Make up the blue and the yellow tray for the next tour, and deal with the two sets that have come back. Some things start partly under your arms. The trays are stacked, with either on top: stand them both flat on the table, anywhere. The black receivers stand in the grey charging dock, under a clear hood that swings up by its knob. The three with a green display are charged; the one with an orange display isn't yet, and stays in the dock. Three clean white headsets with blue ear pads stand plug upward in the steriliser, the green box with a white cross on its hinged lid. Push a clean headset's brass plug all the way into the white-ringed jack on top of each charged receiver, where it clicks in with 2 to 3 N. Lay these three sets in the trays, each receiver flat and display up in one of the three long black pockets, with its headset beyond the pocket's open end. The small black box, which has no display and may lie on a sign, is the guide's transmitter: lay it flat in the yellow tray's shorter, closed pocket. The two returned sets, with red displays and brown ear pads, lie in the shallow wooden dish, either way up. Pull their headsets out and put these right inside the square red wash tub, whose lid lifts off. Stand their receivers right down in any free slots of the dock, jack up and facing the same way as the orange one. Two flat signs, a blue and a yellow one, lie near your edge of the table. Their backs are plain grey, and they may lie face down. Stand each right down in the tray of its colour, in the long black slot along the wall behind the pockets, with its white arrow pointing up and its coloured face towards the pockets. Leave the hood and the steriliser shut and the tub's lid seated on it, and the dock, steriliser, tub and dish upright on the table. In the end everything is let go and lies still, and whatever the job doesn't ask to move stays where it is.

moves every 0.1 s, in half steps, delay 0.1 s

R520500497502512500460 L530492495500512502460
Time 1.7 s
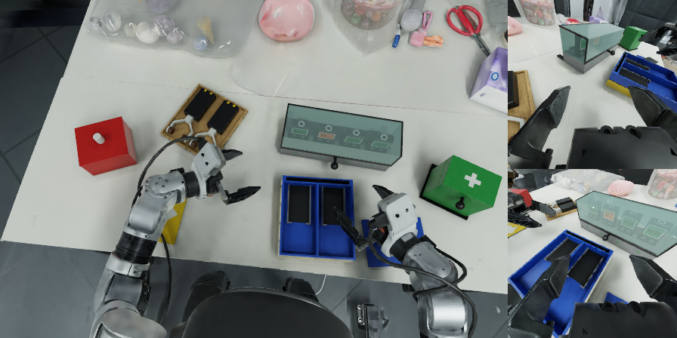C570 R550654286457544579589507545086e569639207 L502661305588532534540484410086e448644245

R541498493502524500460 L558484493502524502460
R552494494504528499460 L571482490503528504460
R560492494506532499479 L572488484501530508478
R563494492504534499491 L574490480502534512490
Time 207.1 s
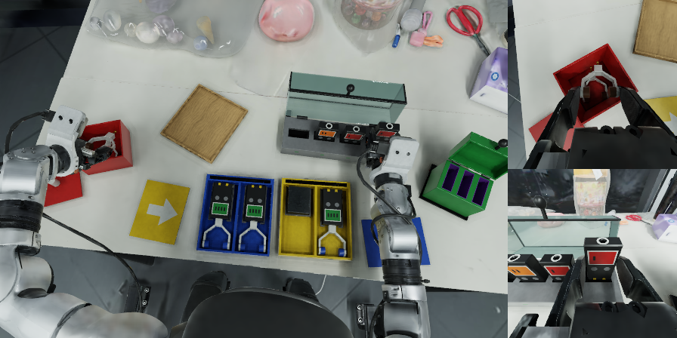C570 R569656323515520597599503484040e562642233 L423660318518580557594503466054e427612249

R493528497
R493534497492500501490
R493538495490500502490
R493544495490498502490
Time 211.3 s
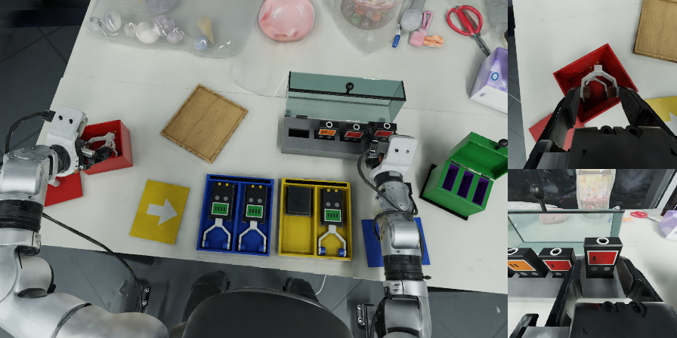C570 R569659324511523597599504487040e562642234 L423660318518580557594503466054e427612249

hold
R498498502
R498496502
R498496502
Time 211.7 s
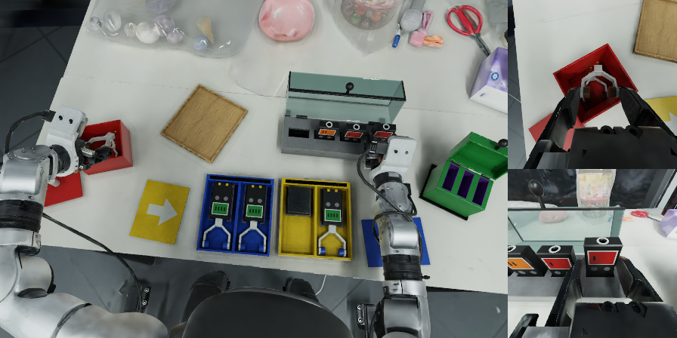C570 R569660324511523597599504488040e562642234 L423660318518580557594503466054e427612249

R498496502
R498496502
R498496502
R498496502
R498496502
R498496502
R498496500
R498496500
R498502500
R498508498
R498514498
R495514497502500502490
R495518497
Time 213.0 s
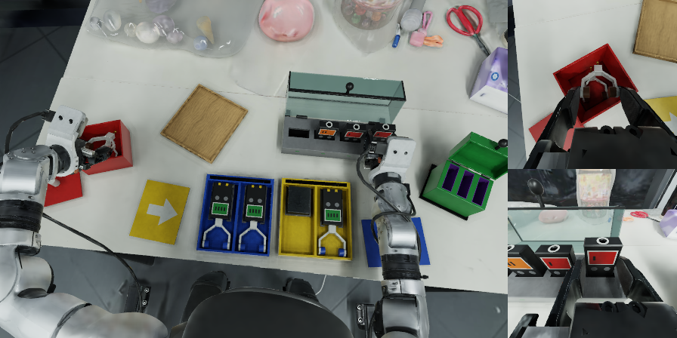C570 R569660324511522597599504487040e561642234 L423660318518580557594503466054e427612249

R495520497
R495518497
R495512497
R496508499
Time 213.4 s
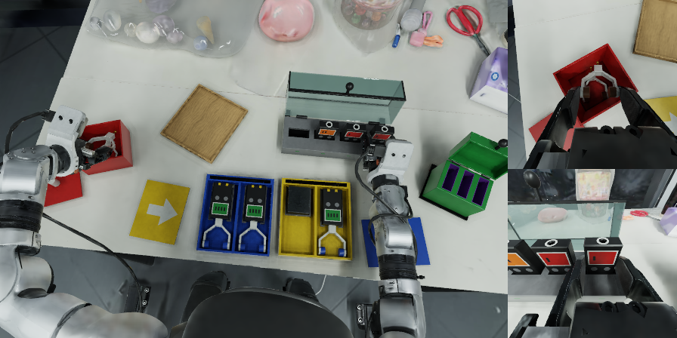C570 R569662324512521597599504487040e560643234 L423660318518580557594503466054e427612249

R496508499
R496508499
R496506499
R496504499
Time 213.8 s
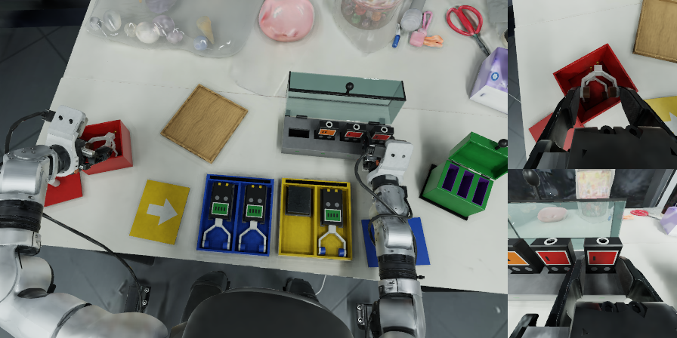C570 R569663324512521597599504487040e560643234 L423660318518580557594503466054e427612249

R496504499
R496504499
R498504498
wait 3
R498502500498500500514 L500500500500500500514
R498502500498500500508 L500500500500500500507
hold
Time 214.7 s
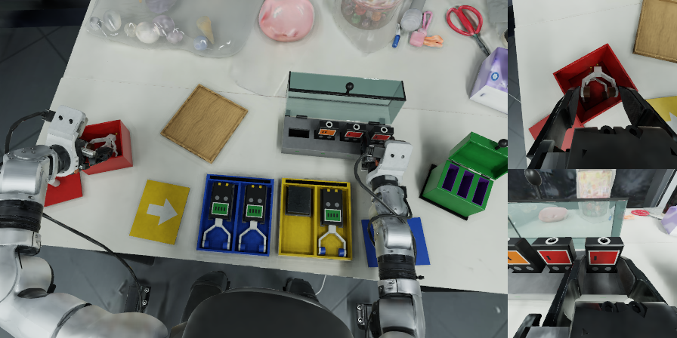C570 R568663324511522597599505488046e560643234 L423660318518580557594503466060e427612249

R506498499
R504496499
R504496499
R504496501
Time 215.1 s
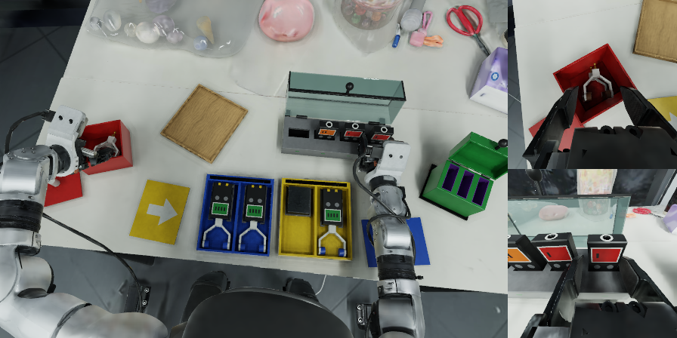C570 R568663324511523597599505488048e560643234 L423660318518580557594503466061e427612249

R503492481
R500488462
R496454464 L500474500
R492418479 L500446500
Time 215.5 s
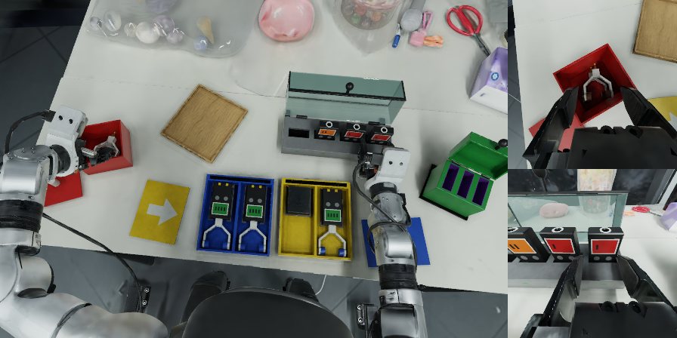C570 R567663320510524597599504488048e561643230 L422660317518581557594503467061e426611249

R495402497 L498440500506492499500
R494408503 L500452498512482498500
R499424506 L502464498514480498500
R496424511 L498466498516478497500
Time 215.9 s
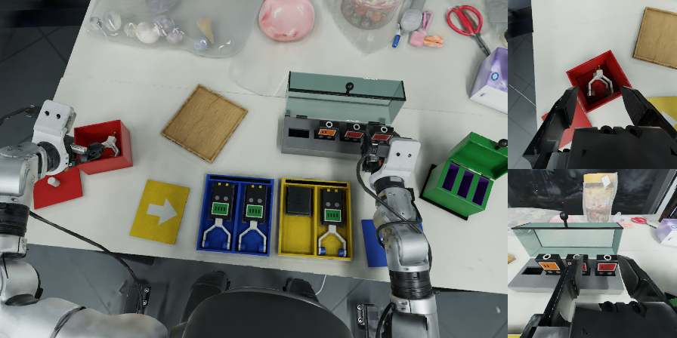C570 R564648319509522597599504489048e564642230 L420653316512580559596505473061e425607246

R490426514502504500500 L491470495520476497500
R490430516 L487474492518478497500
R485438521 L483468493522478498500
R474442527500504502500 L476466492524476500500
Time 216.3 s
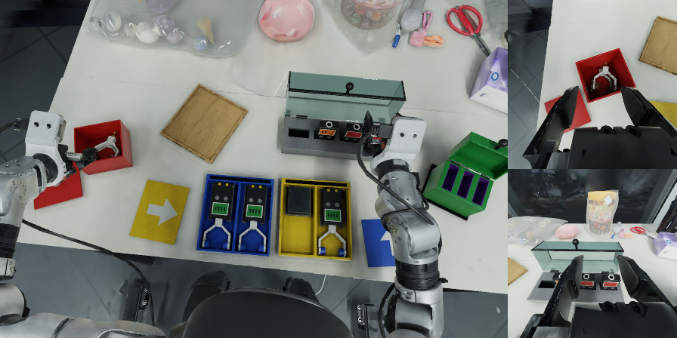C570 R561635322509521597599504490048e565638237 L417652313503576565599507488061e423607240

R474448527 L475474486522478498500
R469482533502504500500 L469472485524476500500
R460512541 L458478477525472502500
R469520535502506500500 L467480481520478501500
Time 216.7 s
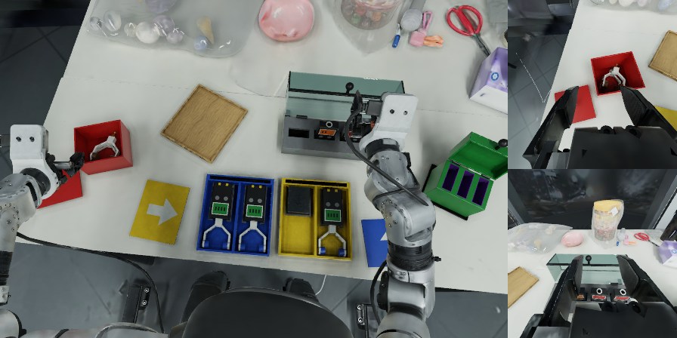C570 R553628328508520598599505491048e561636244 L411650308492569572600508504061e422610232

R484538525502506498500 L467488483521480503500
R495556517504506497500 L464496480519478503500
R494562515 L461504474517476503500
R500536510 L461520474517474505500
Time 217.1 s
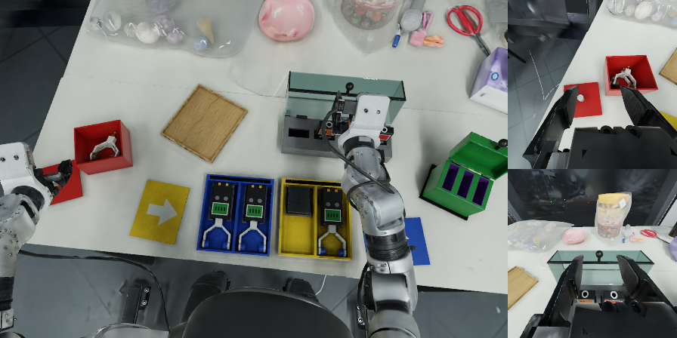C570 R548637332510520597599505489048e557638246 L406650304482561577598505519061e422616224

R505510505 L463536474517474505500
R509498503 L468538477513478506500
R506498501 L482534487509486505500
R508498501 L489534492507490505500
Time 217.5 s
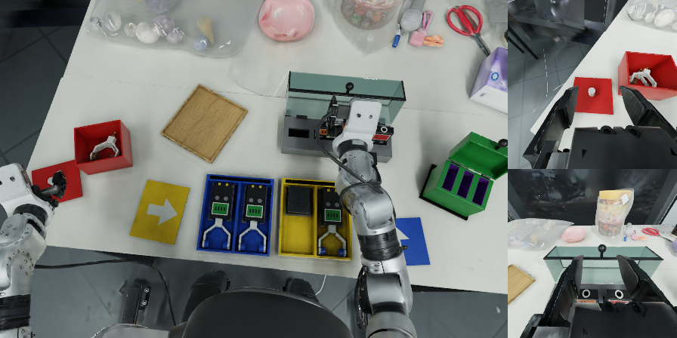C570 R547640332510519598599505489048e556639245 L400656299470554578594504534061e425623219

R508498501 L490534491505490503500
R506498501 L491530493503492504500
R506498501 L493526493503494504500
R504498501 L495522495
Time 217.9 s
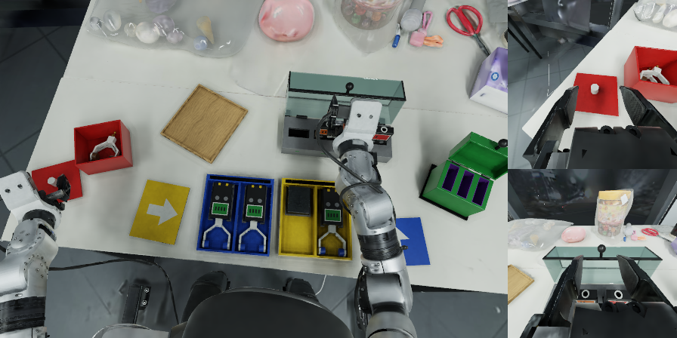C570 R548640333510519598599504489048e556639245 L399661299465551578592503539061e427627219

L495520495502496502500
L497518494
L497520494500496502500
L499516494
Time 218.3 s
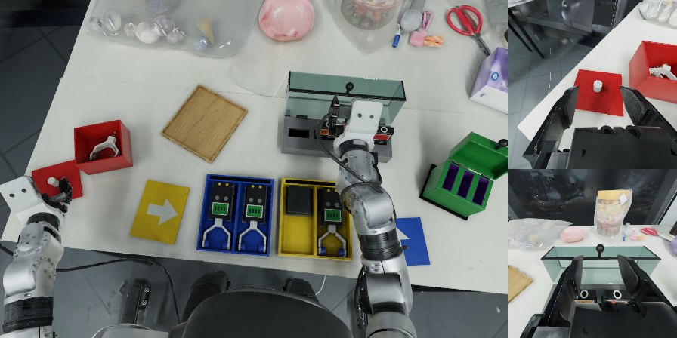C570 R548640333511519598599504488048e556639245 L398664298462550578591503541061e428629219

L499510496
L499506496
L499506496
L502504498
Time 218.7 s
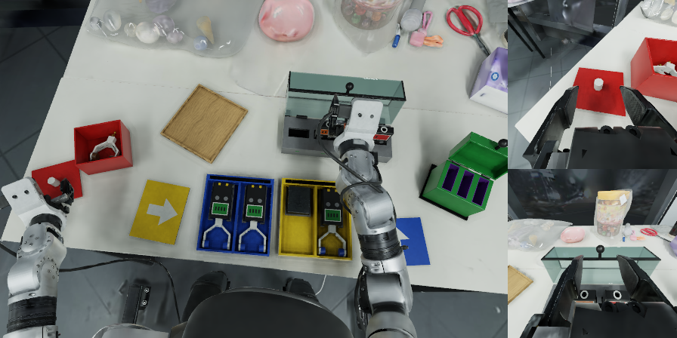C570 R548640333511519598599504488048e556639245 L397666298462550578591504542061e429630219

L502504498
hold
hold
hold
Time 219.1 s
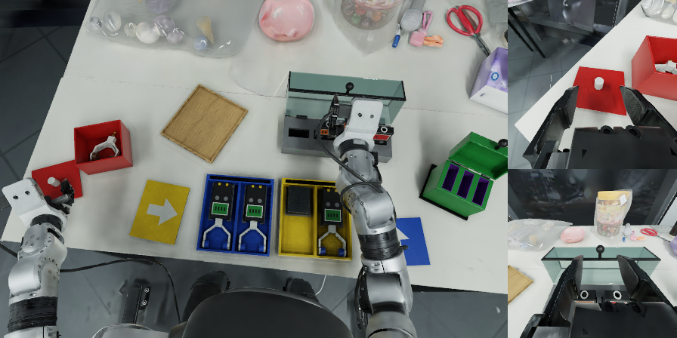C570 R548640333511519598599504488048e556639245 L397666298462550578591504542061e429630219

hold
R502506514496500501484 L497508509502500500473
R504510526494500501484 L494516515502500500473
R507514531492500501491 L489520518500500500486
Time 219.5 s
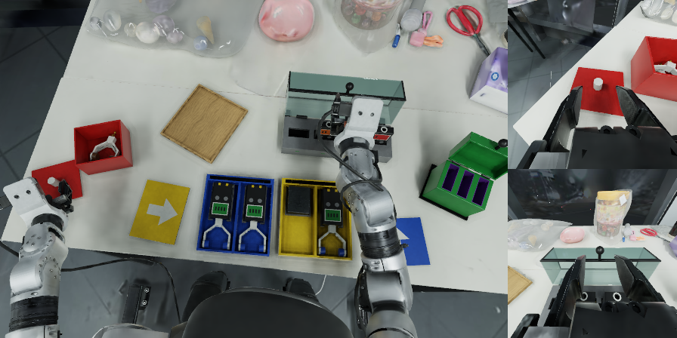C570 R549639334511519597599504488037e555638246 L398666299462549578591504542042e429631220

R505514519494500503500 L491516508
R505512515494500503500 L491514506
R500508514 L493508509
R501506516496500501500 L494510511
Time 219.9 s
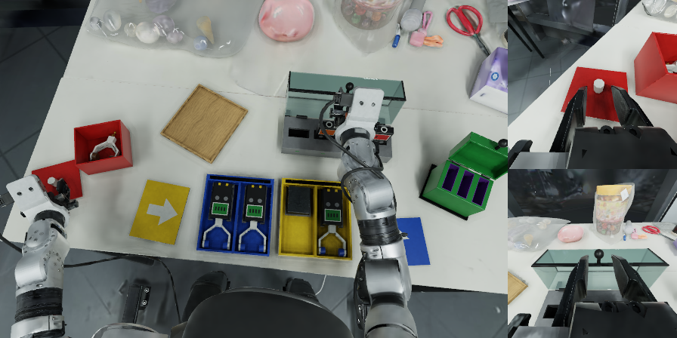C570 R550641338511523597599505487033e554636249 L397669301462549578591504542034e430632223

R503508516 L491508510
R503508516496500501500 L491508510
R501508516 L494508511
R500506510 L493504509
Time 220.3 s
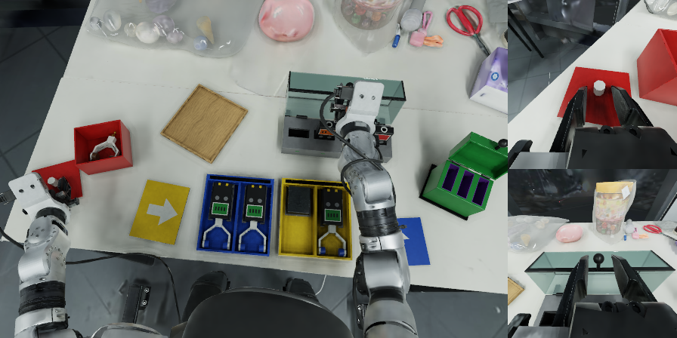C570 R550642341512524596599505487033e554634252 L396671303462549578591503542034e430633225

R499504504 L495502505
hold
R496498503 L498496502
L499496504
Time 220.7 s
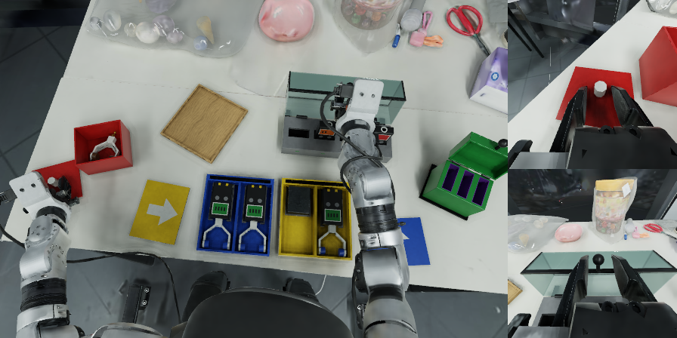C570 R551643342512525596599505486033e553633253 L395672303462550578591504542034e430633226

R496498501 L499496504
R496498501
hold
hold
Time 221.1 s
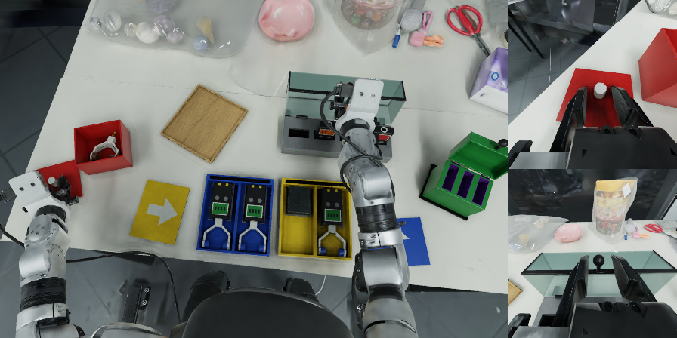C570 R550643342512525596599505487033e553633253 L395671303462549578591504542034e430633226

hold
R498500500498500500478 L500500500502500500473
R498500500498500500478 L500500500502500500473
R500502500498500500488 L500500500502500500486
R502502500500502500495 L500500500500498500492
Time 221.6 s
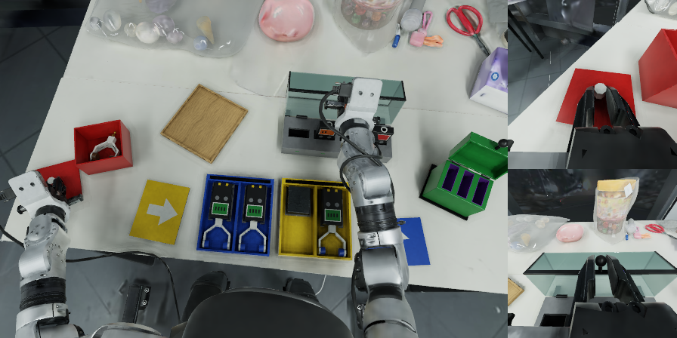C570 R550642342511525596599505487016e553633253 L395671303462549578591504542016e430633226

R502502500500502500495 L500500500500498500492
R502502500500500500495 L502500500500500500492
R502502500500500500505
hold
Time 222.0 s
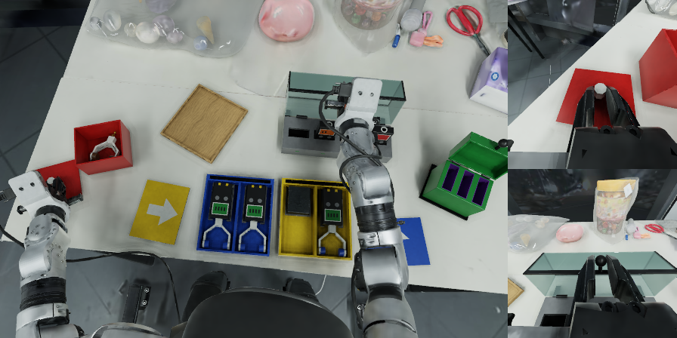C570 R550642342511525596599505487016e553633253 L395671304461549578591504542016e430633226

R499498470494500499500 L502476500
R494496440490500502500 L500454500
R492502426486500500500 L483434509
R492508428486500502500 L467428522504502497490
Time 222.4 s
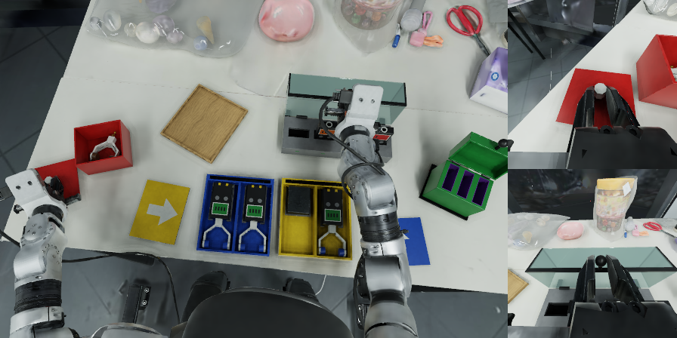C570 R549642336511528595599505487016e555635249 L395667303462550578591506541016e429631226

R495510444488500502500 L463442520
R495520444488500502500 L477444530503504495490
R494528440488500502500 L494444539501508494490
R495522454492500501500 L499456533501506496490
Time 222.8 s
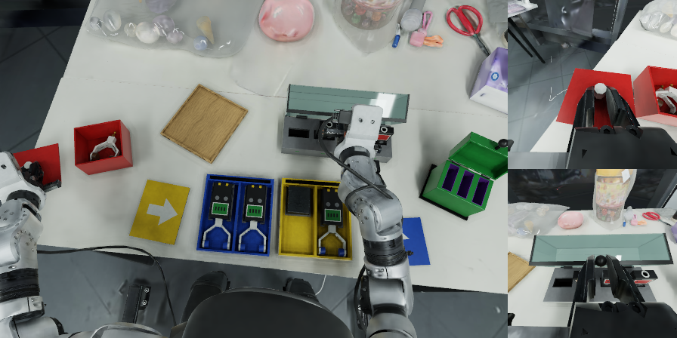C570 R548645325511535593599505486016e556640243 L391656308464549580592505539016e426626229

R496526462492500501500 L528480520499504496490
R496530464492500501500 L555498515499504496490
R496536462492500501500 L575492524502508498490
R494544464492500501500 L547496515
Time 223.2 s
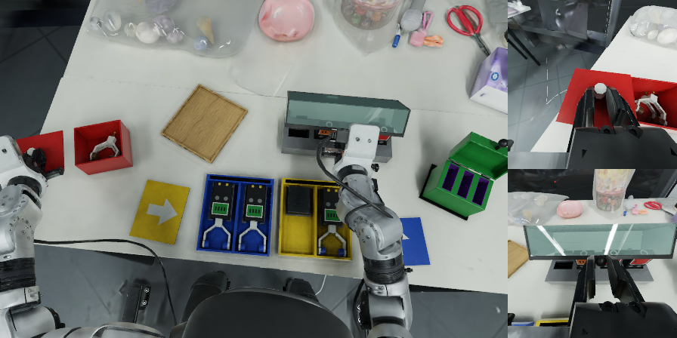C570 R547650318511540591599504486016e556643238 L396653313468549581593504535016e425624232

R495546470492500501500 L522494509
R496544476492500501500 L505496503
R495530485494498501500 L502496502
R496530488494498501500 L503496504
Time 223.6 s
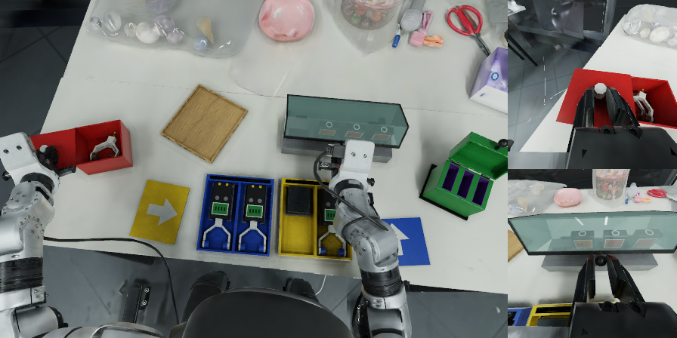C570 R547656314511544589599505486016e556645233 L400653314469550581594504534016e426625232

R496534490494500501500 L503496504
R496536490492500501500 L500496502
R499532492494500501500
R497524494494498501500
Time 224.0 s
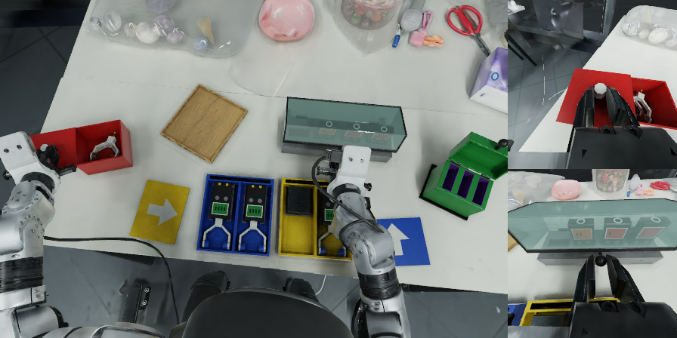C570 R547661312511546588599504485016e556646231 L401652314469549581594503534016e426625232

R497524494
R497522494
R497520494498500500500
R497514496
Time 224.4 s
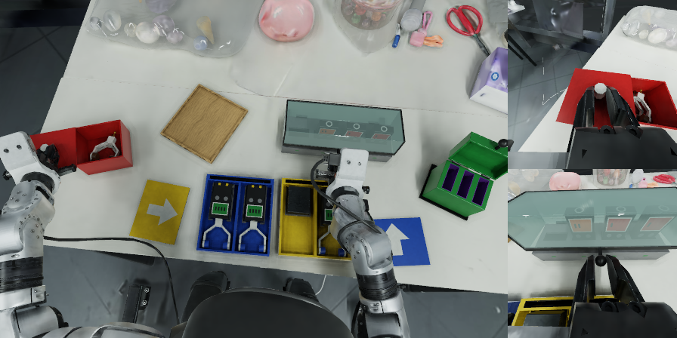C570 R547664312511548587599504486016e555646231 L401652314469549581594503534016e426625232

R497510496
R497508496
R497506496
R497506496
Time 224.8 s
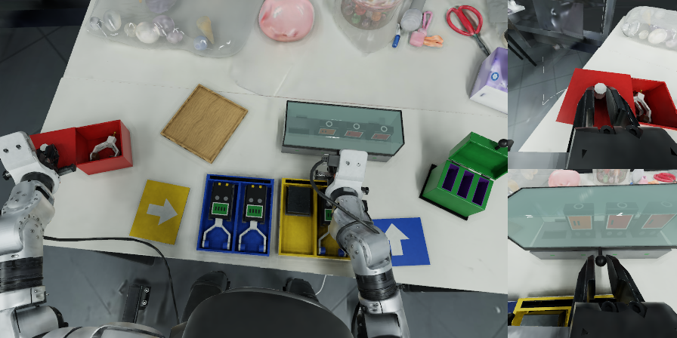C570 R547665312511548587599504486016e555646230 L401652314469549581594503534016e426625232

R497506496
R497506496
R497506496
R498504498
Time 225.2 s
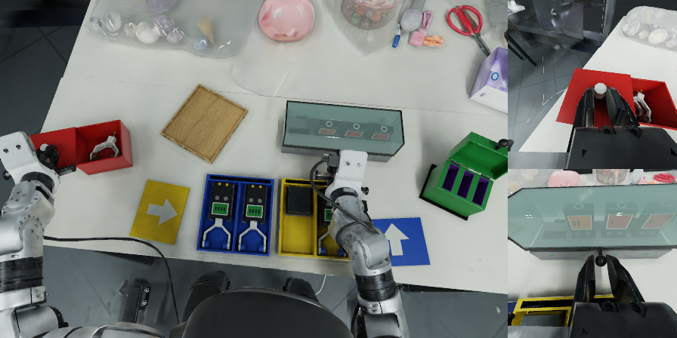C570 R547665312511548587599504485016e555647230 L401652314469549581594503534016e426625232

R498504498
R498504498
R500504498
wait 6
R500500500498500500516 L524502510
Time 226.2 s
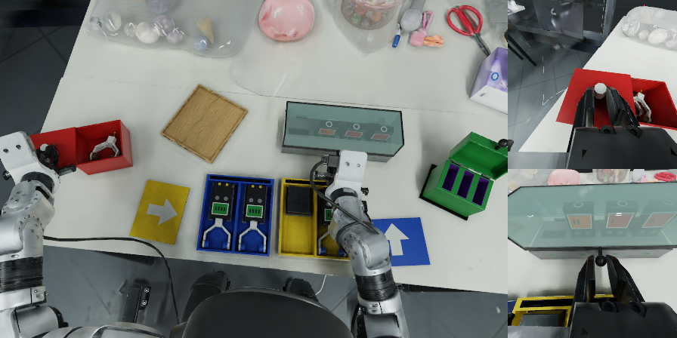C570 R546665311511548587599504485016e555647230 L401652314469549581594503534016e426625232

R500500500500500500516 L550504518496500503490
R501482484502502500511 L571508527494500503490
R502468465 L575514524490502502490
R513442467506502499500 L568514521492502501490
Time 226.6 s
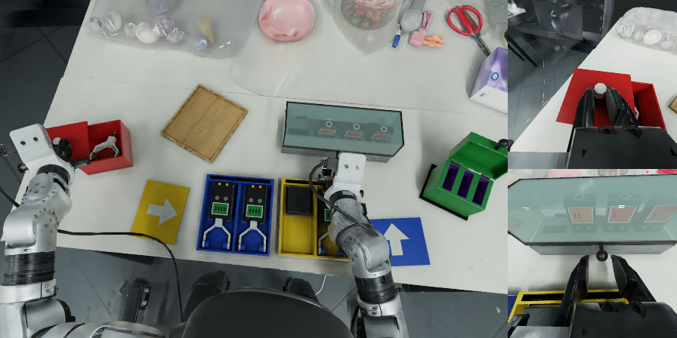C570 R546666309510550586599504486031e555647229 L408652318468549581594504535016e427627235

R529424481508506499500 L562514518492502503490
R537426490508506497500 L553514516492500503490
R545430493510508496500 L534514509
R558434495510510496500 L519516503
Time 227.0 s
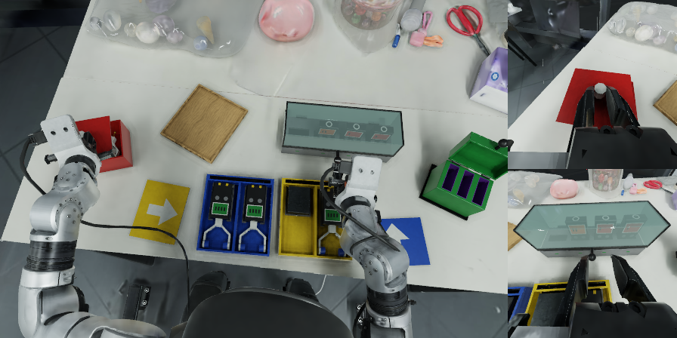C570 R550655305512547587599504484031e557646228 L418653321467551579594507535016e430630239

R562434498512512496500 L508516501
R569440499512512496500 L506516501
R574446496512514496500 L504514501
R577450498512514496500 L502516502
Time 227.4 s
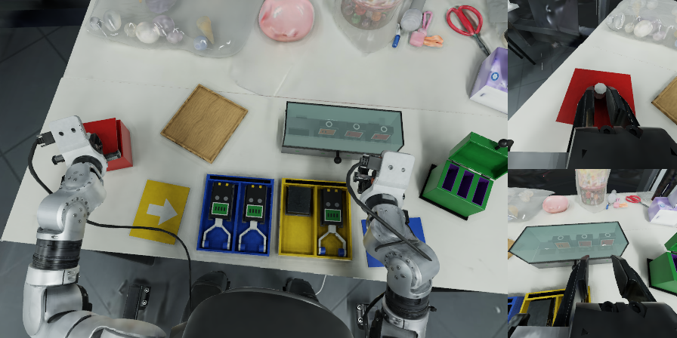C570 R561646304519542588597503477031e560644229 L419655321467552579594507534016e430630240

R577452498513514496500 L505516505
R581454497513514496500 L510514509
R585456496516516497500 L514510512
R588460496513518496500 L509510507504502497490
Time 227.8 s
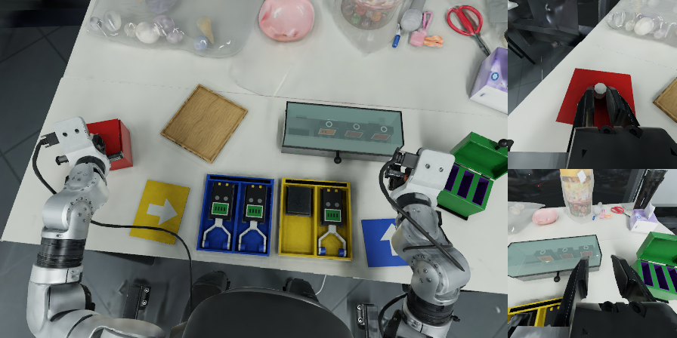C570 R573639304526536590596502471031e565642228 L420657322468552579594507534016e431631240

R590462495513518496500 L502510502508502497490
R592464495513518496500 L500508498511502494490
R594472493515520495500 L500506500508500497490
R596476492515520493500 L502504500
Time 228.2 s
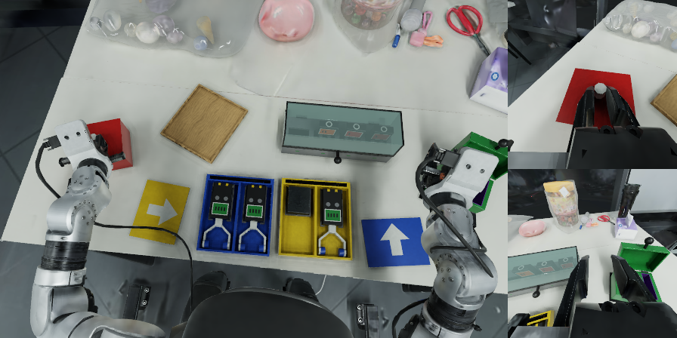C570 R587634303534530589593503463031e569639226 L420658322469549581594503534016e432633239

R590478493515518493500 L504504499
R568480495511514494500 L504506499
R556490495509512494500 L504506499
R552496494509512494500 L504506499
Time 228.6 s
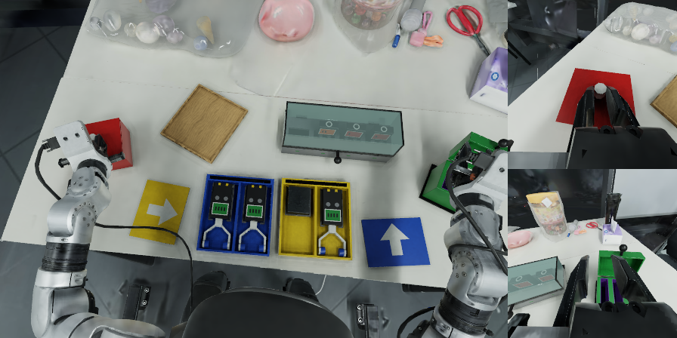C570 R598633303541524588590505456031e571638224 L420658322469548582594502535016e432633239

R552500494509512494500 L504506499
R544498495507510495500 L504506499
R536498496505508495500 L504504499
R528498495505506495500 L504504499
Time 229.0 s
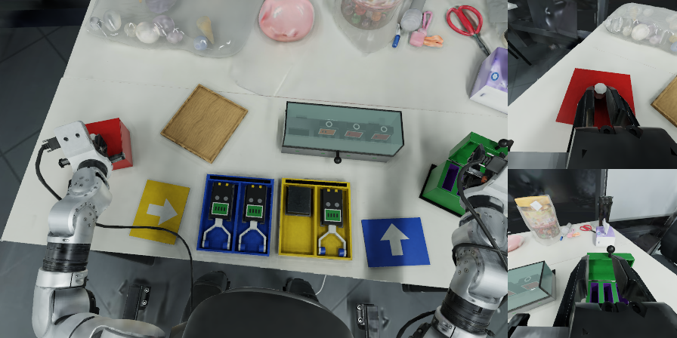C570 R605635303546520586588505452031e571638223 L420658322469548582594502535016e432633239

R526496496505506495500 L502504500
R524496496506506497500 L502504500
R524496498504506497500 L502504500
R524494498504504497500 L502504500
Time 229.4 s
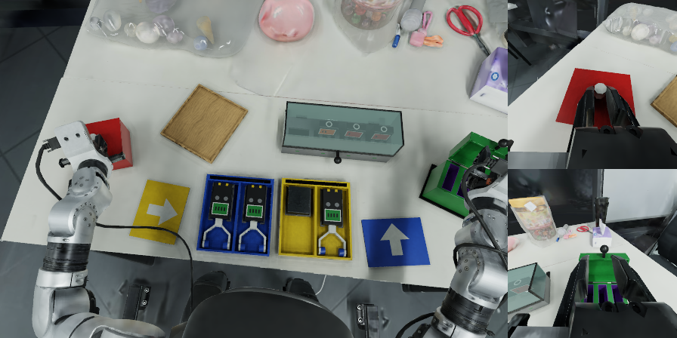C570 R608636302548518586587505450031e571638223 L420658322469548582594502535016e432633239

R518492499503504495500
R514486498503502495500
R510482498503502495500
R508486499
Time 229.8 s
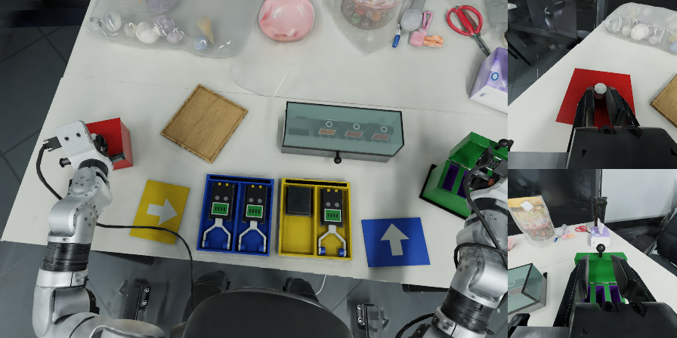C570 R610637302548518586586505450031e571638223 L421658322469548582594502534016e432633239

R510486498
R510486498
R508488499
R506490499
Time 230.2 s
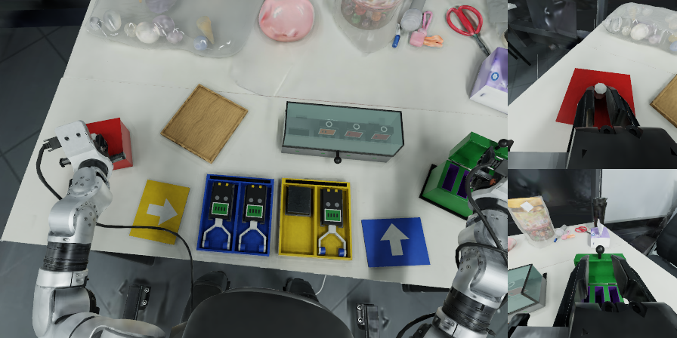C570 R610636302549517586586505450031e571638223 L421658322469548582594502534016e432633239

R504494499
hold
hold
hold
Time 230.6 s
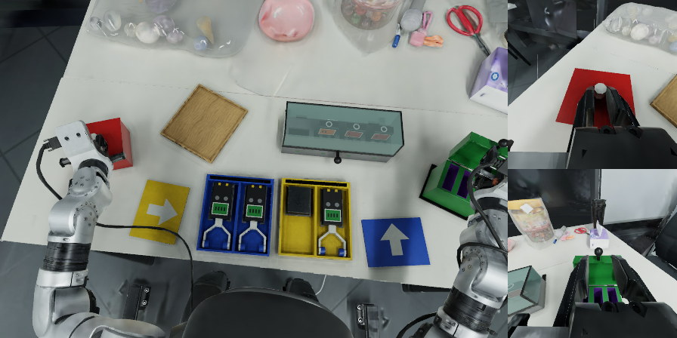C570 R611635302549517585586505449031e571638223 L421658322469548582594502534016e432633239

hold
R506506513 L500502500498500500521
R514512526 L500502498498500500521
R518520538 L502480488500500500515
R520526537498498500500 L504462473
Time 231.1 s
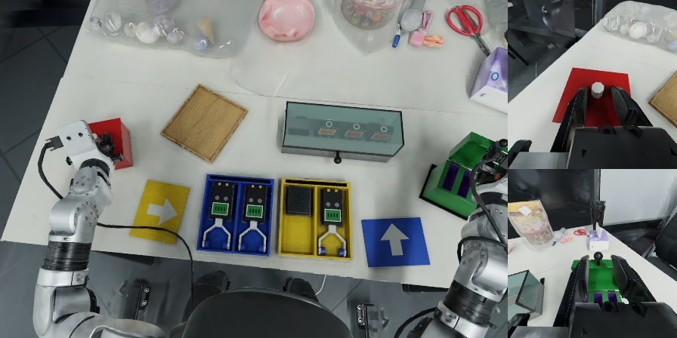C570 R613635305550515585586506449031e571637226 L421658322470549582594502533034e432633239

R512522522 L529448465498512500500
R504516510 L549434466498522502500
R496506503 L540442483502520502500
R494504503 L547466480500524502500
